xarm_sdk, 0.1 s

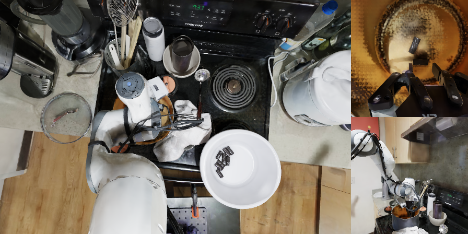R 576 68 46, 0 -1 -100, 27 96 -1, 44. Camera 446 -33 861, 11 -1 -99, -3 -100 1
arm.set_servo_cartesian([576.4, 67.9, 45.8, -179.6, 0.0, 164.3])
arm.set_gripper_position(448)

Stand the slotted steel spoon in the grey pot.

arm.set_servo_cartesian([573.8, 60.5, 124.1, -180.0, 1.8, 166.2])
arm.set_gripper_position(447)
